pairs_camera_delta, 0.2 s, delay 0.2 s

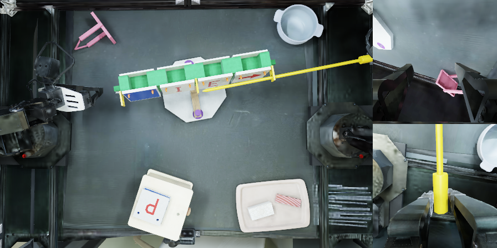R 429 -153 608, -24 8 97, -19 -98 3, 16. L -277 -101 768, 43 -43 80, -90 -15 40, 62. Camera 862, -1 -4 -100

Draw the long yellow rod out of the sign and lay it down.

R: position x=+55 y=-11 z=-2 rotation rx=-0.4 ry=+0.4 rz=+0.7 grip=-16 | L: position x=+0 y=+0 z=+0 rotation rx=+0.0 ry=+0.0 rz=+0.0
